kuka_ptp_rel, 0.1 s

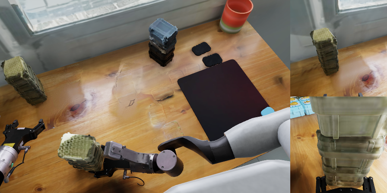R joints 47 24 -101 -98 52 2 -21, 320 172 25, 39 83 -39, 90 -43 0, 62. L joints 8 28 -18 -116 -14 54 -29, 469 336 124, 80 -21 -57, -26 -96 -1, 71. Camera 110 73 799, 44 -14 -88, -31 -95 0

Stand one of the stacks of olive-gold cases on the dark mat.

R: PTP_REL {A1 0.02, A2 -0.02, A3 0.01, A4 0.01, A5 0.03, A6 0.05, A7 0.01}
R: GRIP(21.1)
